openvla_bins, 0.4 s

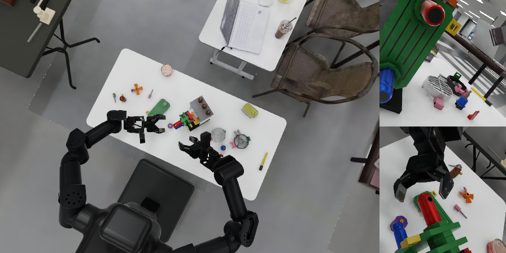R -26 78 1143, -66 -41 63, 75 -35 56, 70. L -134 -15 1274, 98 -2 18, -12 67 73, 102. Camera 1383, 0 -10 -100

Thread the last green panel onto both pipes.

128 128 128 128 128 128 166 116 124 135 170 95 153 243
